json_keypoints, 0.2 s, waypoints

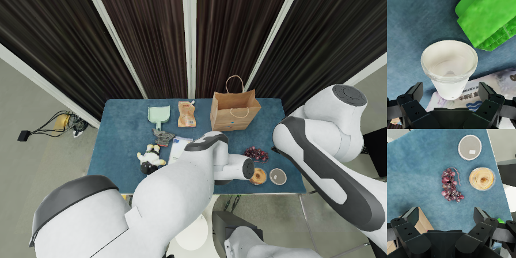R 428 -347 255, 2 1 -100, -94 35 -2, 85. L 373 -49 59, 26 44 -86, -85 53 2, 85. Camera 200 -18 870, 39 3 -92, 4 -100 -1
{"right": {"points": [424.7, -348.1, 374.5, 476.7, -365.0, 255.5, 378.6, -328.3, 253.5]}, "left": {"points": [341.4, -102.0, 162.4, 328.2, -21.2, 60.2, 417.0, -77.1, 58.4]}}

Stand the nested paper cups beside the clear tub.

{"right": {"points": [425.2, -348.1, 375.0, 477.0, -365.1, 256.0, 379.1, -328.6, 254.1]}, "left": {"points": [345.3, -100.3, 146.8, 330.7, -20.2, 44.1, 421.1, -73.5, 43.3]}}
